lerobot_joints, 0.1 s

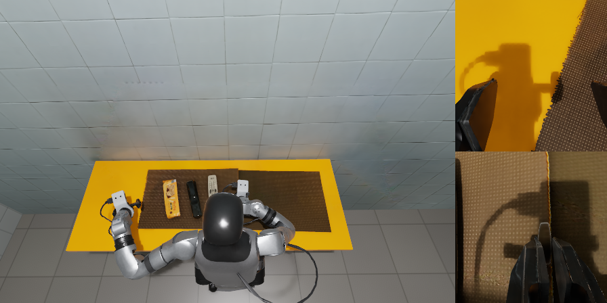R joints -34 -27 41 -27 97 29 -82, 265 -36 39, 60 13 -79, 1 -99 -16, 9. L joints 39 66 60 -4 -76 57 1, 185 444 101, 64 28 -72, 41 -91 0, 79. Camera -166 -18 1123, 53 3 -85, 3 -100 -2
{"right_j1.pos": -33.5, "right_j2.pos": -27.4, "right_j3.pos": 41.0, "right_j4.pos": -27.4, "right_j5.pos": 97.2, "right_j6.pos": 28.5, "right_j7.pos": -82.2, "right_grip.pos": 12, "left_j1.pos": 38.6, "left_j2.pos": 66.0, "left_j3.pos": 60.0, "left_j4.pos": -4.4, "left_j5.pos": -75.9, "left_j6.pos": 56.8, "left_j7.pos": 0.6, "left_grip.pos": 99}

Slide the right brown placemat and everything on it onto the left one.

{"right_j1.pos": -33.4, "right_j2.pos": -28.2, "right_j3.pos": 39.7, "right_j4.pos": -27.8, "right_j5.pos": 97.6, "right_j6.pos": 28.7, "right_j7.pos": -82.1, "right_grip.pos": 0, "left_j1.pos": 38.6, "left_j2.pos": 66.0, "left_j3.pos": 60.0, "left_j4.pos": -4.4, "left_j5.pos": -75.9, "left_j6.pos": 56.8, "left_j7.pos": 0.6, "left_grip.pos": 99}
